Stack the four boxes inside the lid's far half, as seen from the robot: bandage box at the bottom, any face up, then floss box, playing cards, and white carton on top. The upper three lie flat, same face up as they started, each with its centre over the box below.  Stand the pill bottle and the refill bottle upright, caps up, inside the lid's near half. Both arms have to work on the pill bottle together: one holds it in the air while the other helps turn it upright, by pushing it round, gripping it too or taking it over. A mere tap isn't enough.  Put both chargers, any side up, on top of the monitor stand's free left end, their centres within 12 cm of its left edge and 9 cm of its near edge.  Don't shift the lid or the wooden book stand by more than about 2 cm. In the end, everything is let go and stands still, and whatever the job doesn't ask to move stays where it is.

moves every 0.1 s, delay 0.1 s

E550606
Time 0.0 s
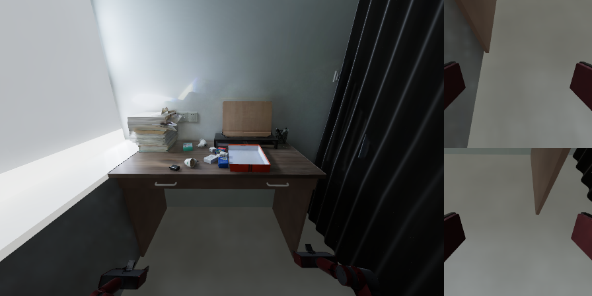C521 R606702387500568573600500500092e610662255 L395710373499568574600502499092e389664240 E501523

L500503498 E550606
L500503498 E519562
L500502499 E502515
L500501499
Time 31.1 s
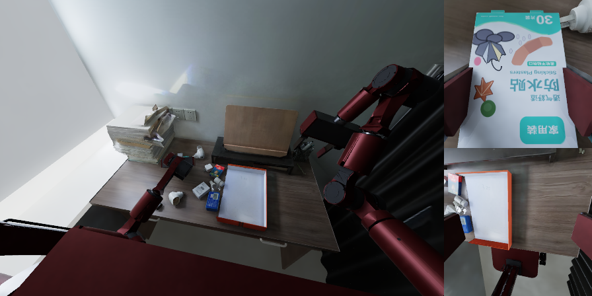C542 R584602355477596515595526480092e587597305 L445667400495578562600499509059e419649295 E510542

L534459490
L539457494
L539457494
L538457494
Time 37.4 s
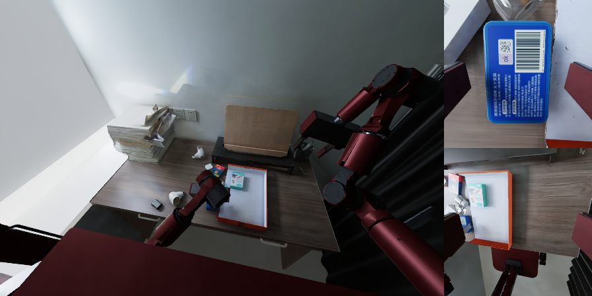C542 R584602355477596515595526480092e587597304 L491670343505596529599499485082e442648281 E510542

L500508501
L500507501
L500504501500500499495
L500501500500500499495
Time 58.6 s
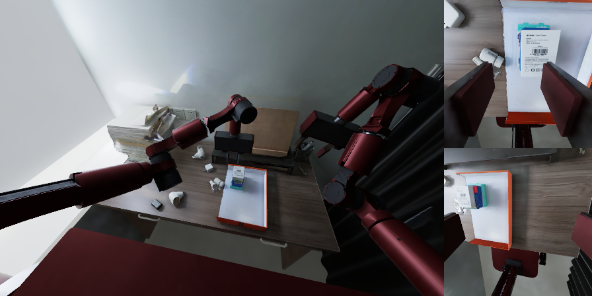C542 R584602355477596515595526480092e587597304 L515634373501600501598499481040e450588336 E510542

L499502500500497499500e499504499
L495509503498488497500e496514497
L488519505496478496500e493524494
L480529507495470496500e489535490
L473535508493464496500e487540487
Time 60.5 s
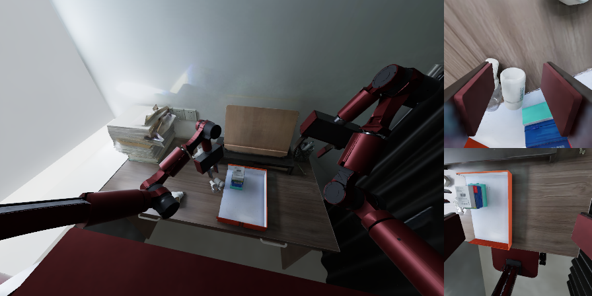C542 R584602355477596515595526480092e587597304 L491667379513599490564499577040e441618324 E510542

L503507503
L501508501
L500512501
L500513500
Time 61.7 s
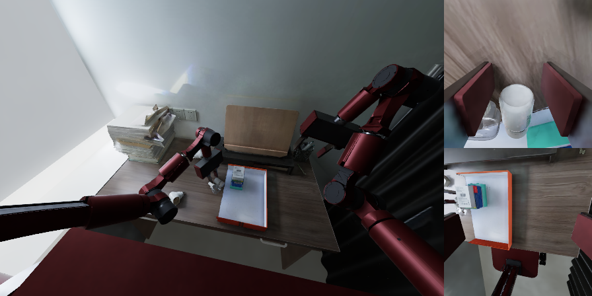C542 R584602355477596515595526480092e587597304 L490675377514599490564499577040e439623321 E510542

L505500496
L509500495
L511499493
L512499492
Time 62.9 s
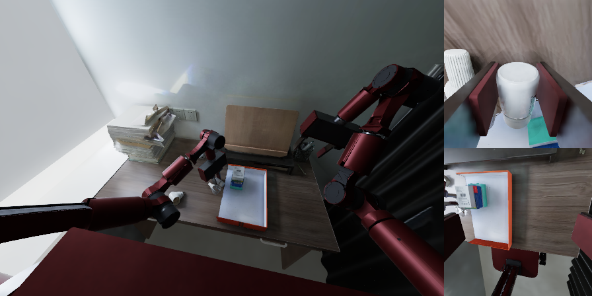C542 R584602355477596515595526480092e587597304 L495675373514599490564499577029e442623319 E510542

L501476501500500500495
L502451503501500500505
L504441506
L503442505
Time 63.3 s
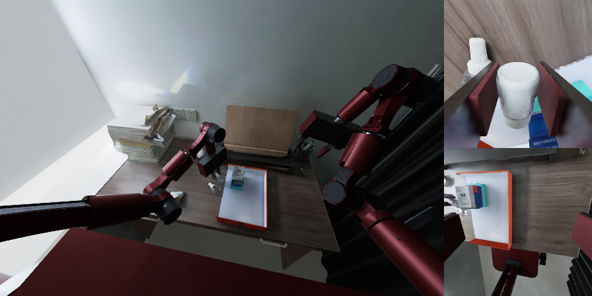C542 R584602355477596515595526480092e587597304 L495662374513599491564499577029e444620321 E510542

L502466503
L501491501
hold
hold
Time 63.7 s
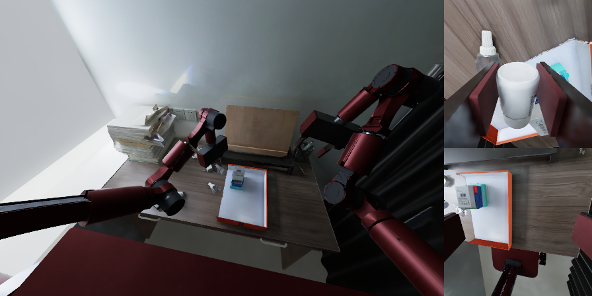C542 R584602355477596515595526480092e587597304 L496650375513599491564498577029e446613324 E510542

L504496497499499498500e500499501
L515487489496496493500e498500501
L526476479493493488500e495501502
L529467471492492486500e494503501
L526465466491493486500e494504501
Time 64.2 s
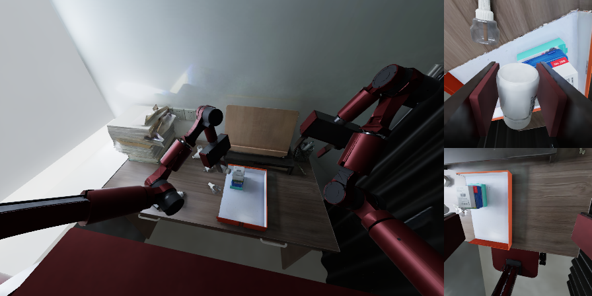C542 R584602355477596515595526480092e587597304 L504643368527595485557497582029e446614325 E510542

L519469468491496489500e494503501
L510481479494499494500e497501501
L504493492498500498500e499500500
L501498499
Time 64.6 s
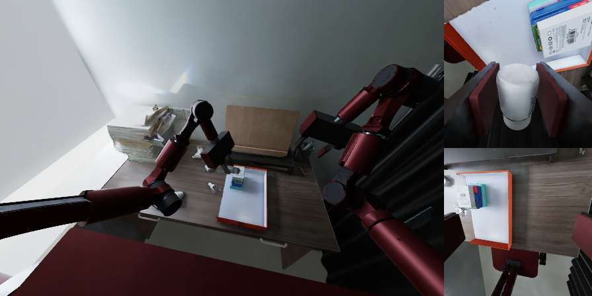C542 R584602355477596515595526480092e587597304 L510632357540589477552498585029e444615325 E510542

hold
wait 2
R497503501501498501500e499503498
R490514505504492502500e496513494
R479528510509485503500e492527486
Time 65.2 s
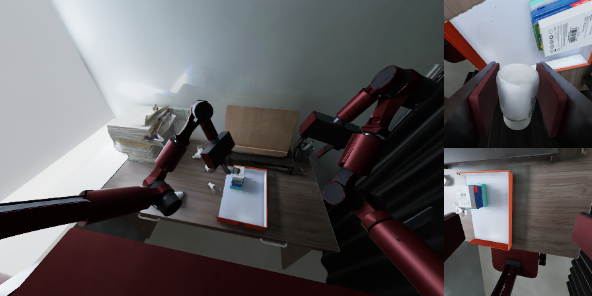C542 R583604356476596516595527484092e587600303 L510632357540589477552499585029e444615325 E510542

R467538511513480505500e488538479
R455543509517476507500e484545471
R445544506520474509500e480549463
R438540500522474512500e478549456
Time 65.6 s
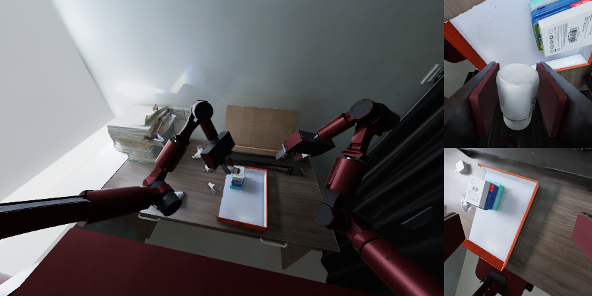C542 R567620361461588527592533522092e581616293 L510632357540589477552499585029e444615325 E510542

R434531493524477514500e477547450
R434521486525481517500e476544445
R440509482524485518500e476536444
R449500479522490517500e477529445
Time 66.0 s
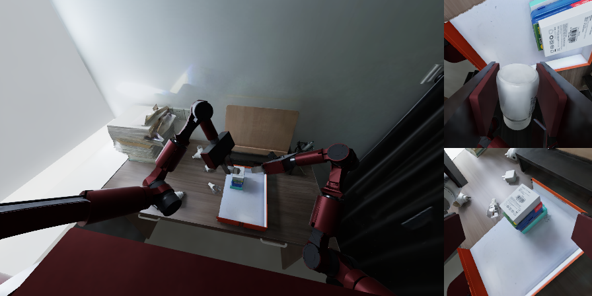C542 R539631359434564540570533563092e571635273 L510632357540589477552499585029e444615325 E510542

R461493481519494515500e480522451
R471490483516497513500e483516457
R482491487512500510500e487510467
R490494491507500506500e492506479
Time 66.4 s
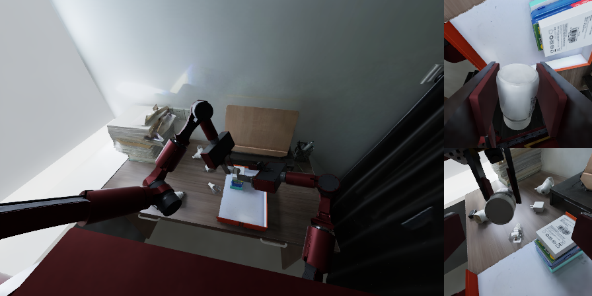C542 R524628352420536548558526577092e563644254 L510632357540589477552499585029e444615325 E510542

R497498496e498501493
hold
hold
hold
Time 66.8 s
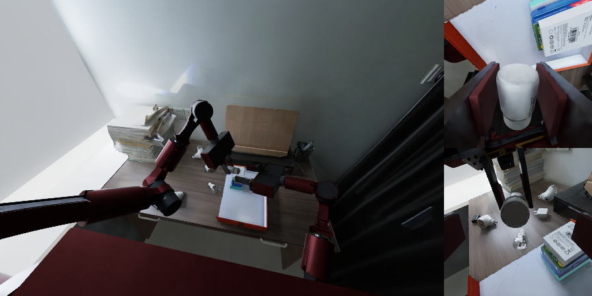C542 R522627350419532549557525578092e561645249 L510632357540589477552499585029e444615325 E510542

hold
R496500502499500500495
R493500504499501500495
R492500504500501500490
R493500503500500501490
R493500503500500501490
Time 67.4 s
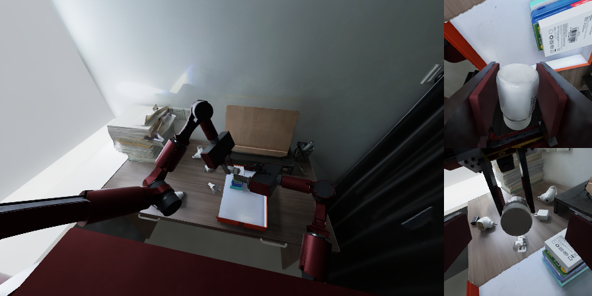C542 R520627351419532550558525577079e559644250 L510632357540589477552499585029e444615325 E510542

R494500503500500500490
R496500502500500500490
R497500502500500500490
R496501502500500500490
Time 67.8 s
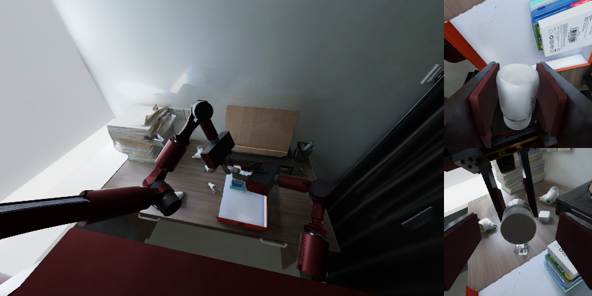C542 R517627352419531550558526577062e558644250 L510632357540589477552499585029e444615325 E510542

R496501502500500500490
R497501502500500500490
R497501502500500500490
R497501501500500500491
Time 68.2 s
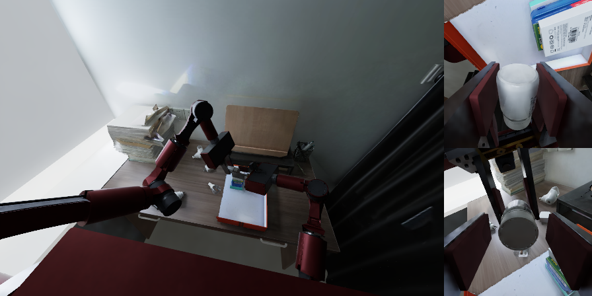C542 R516628353419531550558526577045e558644250 L510632357540589477552499585029e444615325 E510542

R497500501500500500495
R498500501
R499500501500500500495
R500500500500500500495
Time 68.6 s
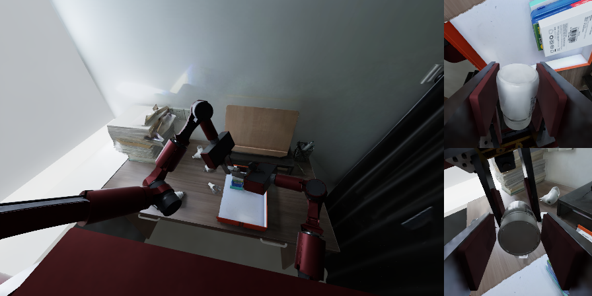C542 R515628354419531550558526577036e557643250 L510632357540589477552499585029e444615325 E510542

R500500500500500500490
R500500500500500500490
R500499500500500500490
R500499500500500500490
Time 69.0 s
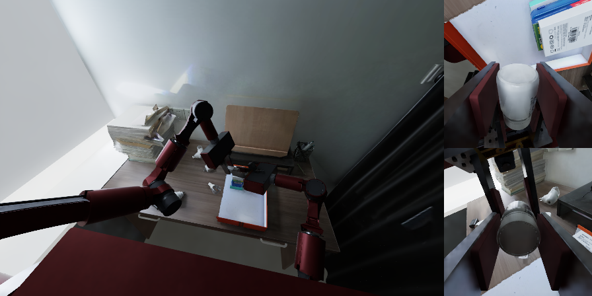C542 R515628354419531550558525578028e557643250 L510632357540589477552499585029e444615325 E510542

R500500500500500500495
R500500500500500500495
R499499500496500494495 L501500499497500494500
R499499501493500489505 L502500498494500489500
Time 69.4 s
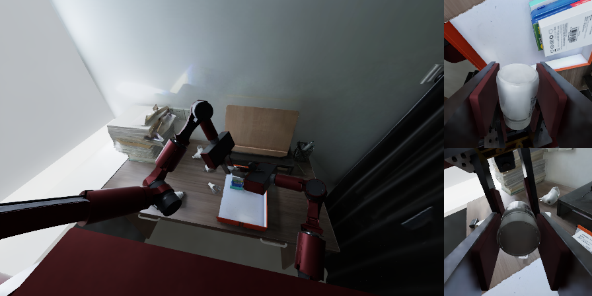C542 R515628354420533550558525577028e558643251 L511632357541588476552499585029e443615325 E510542

R500498501495500489500 L502501499494500490500
R500498501494500489500 L502501499493500490500
R499498501493500488500 L502500498493500488500
R499498501495500490500 L502500499494500489500
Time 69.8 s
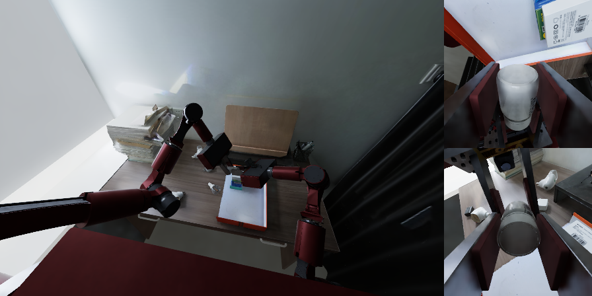C542 R515628354427551545562524574028e559639259 L511633357554578468552499586029e440619323 E510542

R500497501495499490500 L502501499493500489500
R500497501493499488500 L502500498493500488500
R500498501494500489500 L502500498494500490500
R500497501498500495500 L501500499497500495500
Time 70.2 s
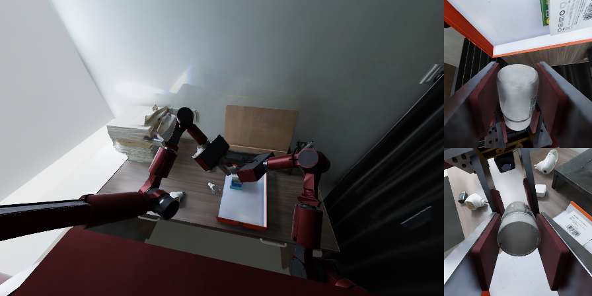C542 R515627354436566539565521573028e560634268 L512633356566564461551499586029e438623321 E510542

R499498500
hold
hold
L500499500500500500534
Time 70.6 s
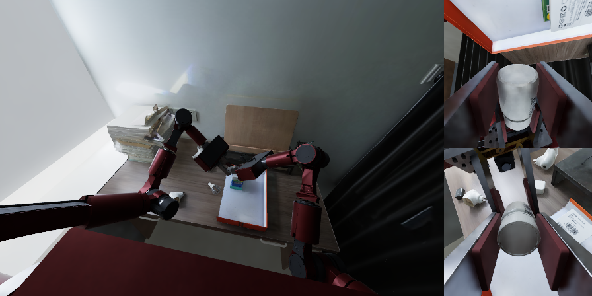C542 R515627354438568538566520572028e559632270 L512633356568561460551499586029e438623320 E510542

L500499500500500500534
L500500500500500500513
hold
hold
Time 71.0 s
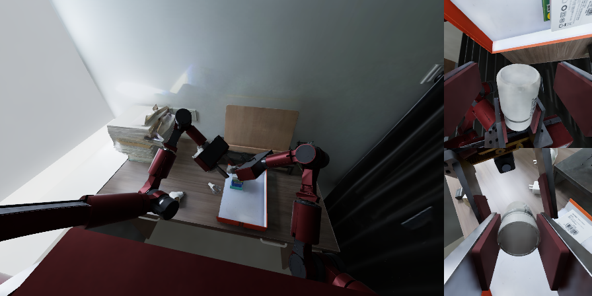C542 R514627354438568538566520572028e559632270 L512633356568561460551499586062e438623321 E510542

hold
L492482505500500500530
L484465509500500500530
L482460511501500500507
L482459512
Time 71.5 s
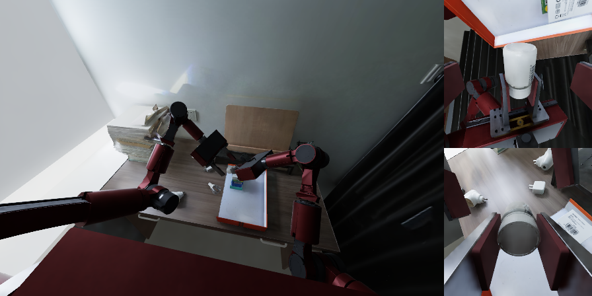C542 R514627354438568538566520572028e559632270 L508624358568561459552500586092e437620324 E510542

L490477507
L498494502
hold
hold
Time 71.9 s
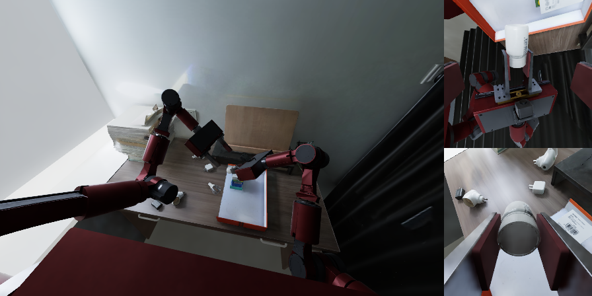C542 R514627354438568538566520572028e560632271 L505616361568561460552498586092e437614328 E510542

R500510495497499495500e501499502
R500535481491495484500e504499505
R508559467484492472500e508499508
R525569459481493463500e511498511
R542562460482496460500e512498511
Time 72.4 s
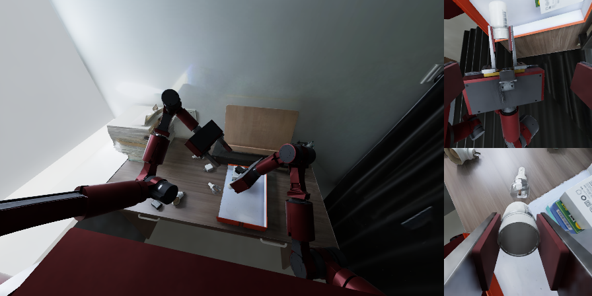C542 R516645343459589519565513575028e561632272 L505616361568561460552498586092e437614328 E510542

R546545467485499465500e511498510
R533523481491501478500e507498507
R514507494497501491500e502498503
R503501499
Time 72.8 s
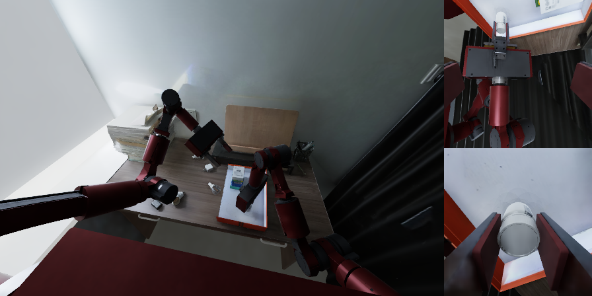C542 R531662331499600500566500575027e565632276 L505616361568561460552498586092e437614328 E510542

hold
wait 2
R501505500
R501511500499500501500
R501510500
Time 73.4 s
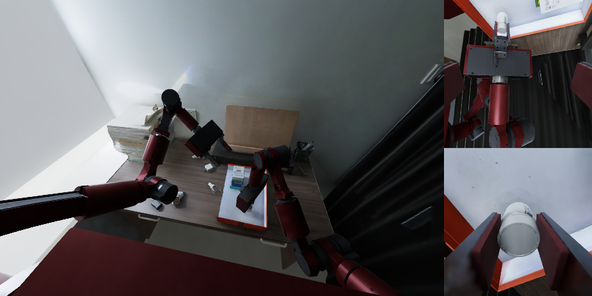C542 R532663332500600500567500575027e566632276 L505616361568561460552498586092e437614328 E510542

R501507500
R500504500500500500523
R500501500500500500523
R500500500500500500506
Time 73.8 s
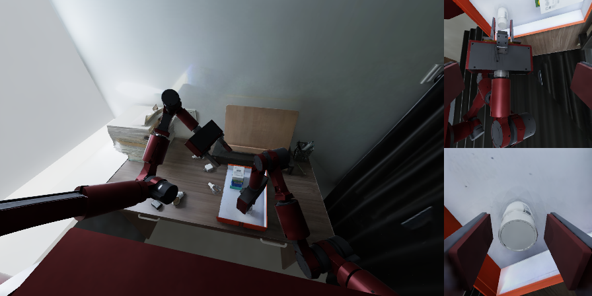C542 R532666332500600499567500574047e566633275 L505616361568561460552498586092e437614328 E510542

hold
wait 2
R500475500
R500450500
R515447507505500503540
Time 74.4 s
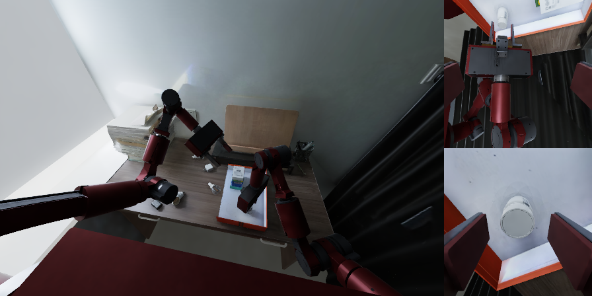C542 R533660331501600499567501575050e567632277 L505616361568561460552498586092e436614328 E510542

R530455510510500506540
R537457511511501506518
R537457511510502506500
R537456511510502507500
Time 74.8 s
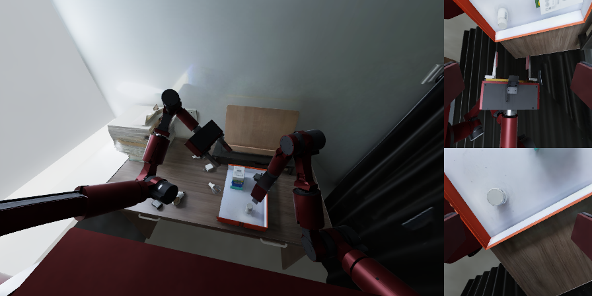C542 R544640335493599512567496574091e573628283 L505616361568561460552498586092e437614328 E510542

R537456510511501507500
R521475506507500504500
R505495502
hold
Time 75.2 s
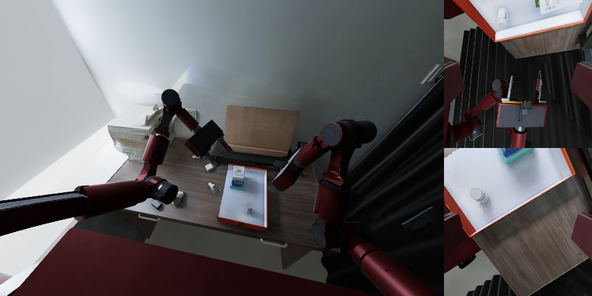C542 R556626338486596524569492572091e581625288 L505616361568561460552498586092e436614328 E510542

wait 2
L499504502500501500500e498500501
L496517505501503501500e495501502
L491535509502505503500e491502502
L486548511503507504500e487503503
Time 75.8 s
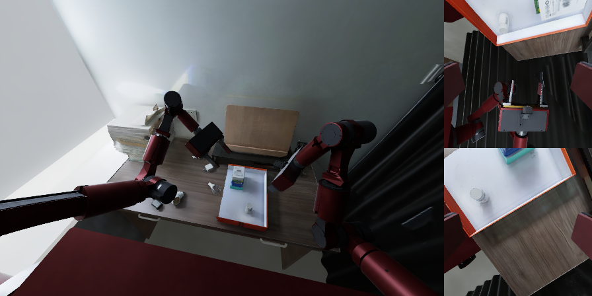C542 R556626338486596524569492572091e581625288 L503621362566562458555498584092e435615329 E510542

L480558511503508504500e484504503
L475564509503509505500e483504503
L471563506503509505500e483503503
L470555503502508504500e485503503
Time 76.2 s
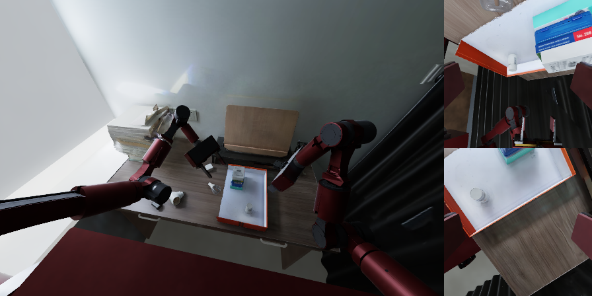C542 R556626338486596524569492572091e581625288 L495646366556568454566497575092e429617330 E510542

L475542500501507503500e489501502
L484525500500504502500e493499502
L494508500e497499501
hold
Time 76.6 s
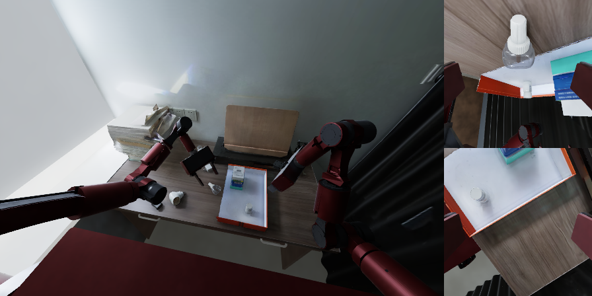C542 R556626338486596524569492572091e581625288 L486662367550571450572499570092e424618330 E510542

hold
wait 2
L504502497500500500495
L509504493500500501495
L510505491500499501490
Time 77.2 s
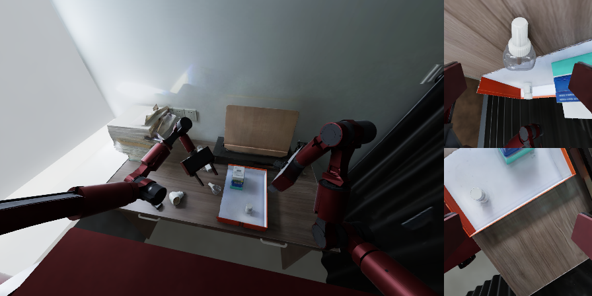C542 R556626338486596524569492572091e581625288 L487663366549571450572499570088e425618330 E510542

L510504491500499500490
L510505490500500500492
L510504491500500500495
L507508493
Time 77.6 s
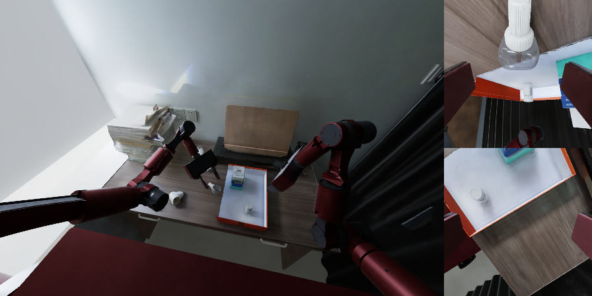C542 R556626338486596524569492572091e581625288 L491664362549572451571500570074e427622327 E510542

L504512495
L502508498
L502508498
L503511497
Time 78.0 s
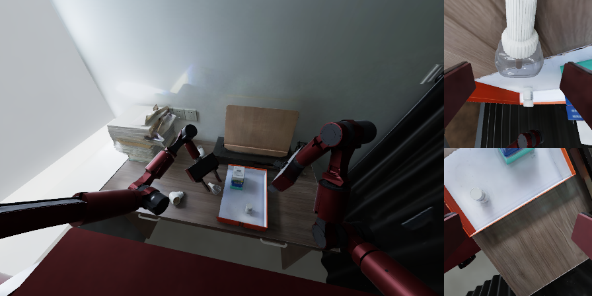C542 R556626338486596524569492572091e581625288 L492668361549572451571500571073e428623325 E510542

L503511497
L503509498
L503508498
L502505498500500500495
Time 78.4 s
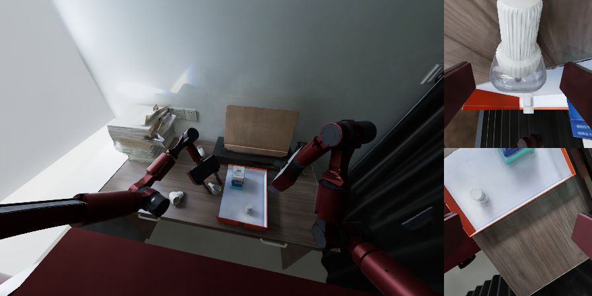C542 R556626338486596524569492572091e581625288 L494673360549572451571500571073e428624324 E510542

L500501499500500500495
L500499500500500500490
L500499500500500500490
L500500500500500500490
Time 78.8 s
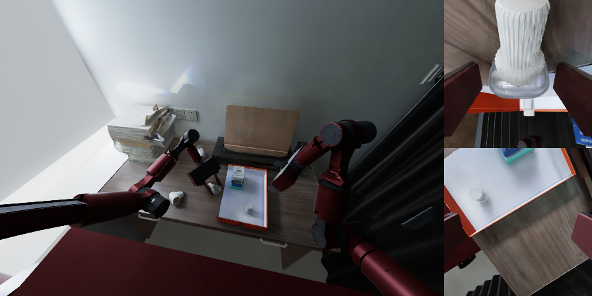C542 R556626338486596524569492572091e581625288 L494674359549572451571500571061e428625324 E510542

L500500500500500500490
L500499500500500500490
L500499500500500500490
L500500500500500500490
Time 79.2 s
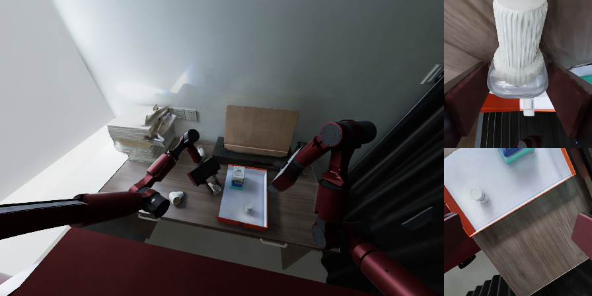C542 R556626338486596524569492572091e581625288 L494673359549572451571500571046e428625324 E510542

L500500500500500500490
L500500500500500500490
L501499500500500500505
hold
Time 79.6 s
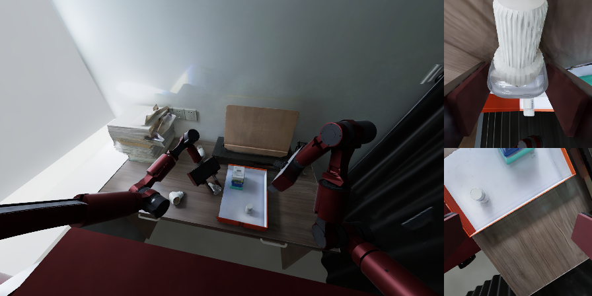C542 R556626338486596524569492572091e581625288 L494673359549572451571500571045e428624324 E510542

L494477506
L488454511
L490451492
L492457470
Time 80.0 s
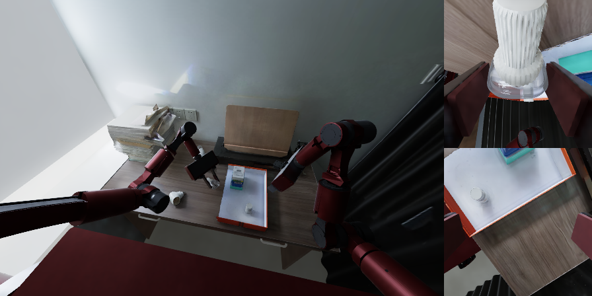C542 R556626338486596524569492572091e581625288 L491661361549572451571500571045e428623325 E510542

L497478478
L500495493
hold
hold
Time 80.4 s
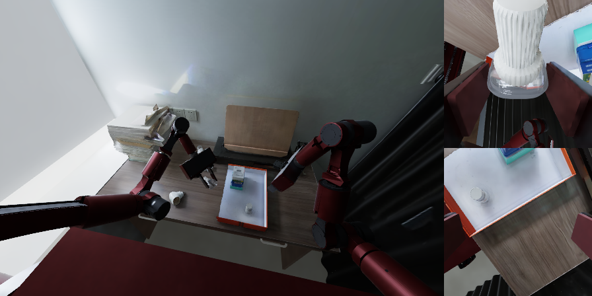C542 R556626338486596524569492572091e581625288 L489653354549572451571500571045e428627321 E510542

L500500501501500499500e499500500
L500501502503501498500e498501500
L501503503505503498500e496501500
L501504505508505497500e494501501
L501504507510506495500e493502500
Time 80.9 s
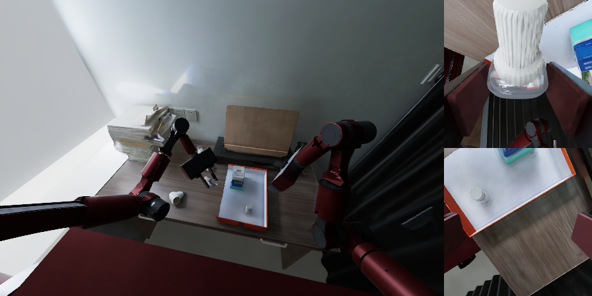C542 R556626338486596524569492572091e581625288 L490654355550573453573493568045e428627321 E510542

L502505508512508494500e491503500
L502506509514509494500e489503500
L502507509516511494500e488504500
L503507509517513493500e486504500
